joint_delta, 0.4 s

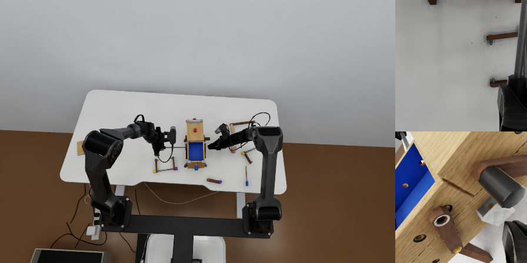R joints 4 139 -70 72 58 -102, 350 -97 92, -7 82 -57, 68 -38 -63, 0. L joints -22 107 -53 -14 33 76, 308 147 149, 1 -13 -99, -100 -7 0, 15. Camera -146 -27 1200, 47 0 -89, 5 -100 2

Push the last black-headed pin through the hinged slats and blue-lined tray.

L500508497498493499485
